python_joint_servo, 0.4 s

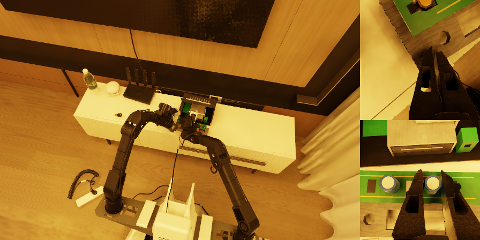R joints 48 140 -122 -2 -53 17, 507 28 76, 79 -10 -60, -11 -99 1, 15. L joints -18 115 -88 10 -15 17, 471 132 40, 30 -49 -82, -60 -76 24, 0. Camera -202 -51 1320, 49 12 -86, 24 -97 1
right.servo_j([0.837, 2.447, -2.133, -0.033, -0.923, 0.290])
right.gripper.move(0.015)
left.servo_j([-0.309, 2.009, -1.541, 0.172, -0.267, 0.296])
left.gripper.move(0.000)

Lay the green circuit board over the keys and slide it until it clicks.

right.servo_j([0.831, 2.452, -2.120, -0.053, -0.915, 0.300])
right.gripper.move(0.000)
left.servo_j([-0.310, 2.020, -1.561, 0.205, -0.254, 0.293])
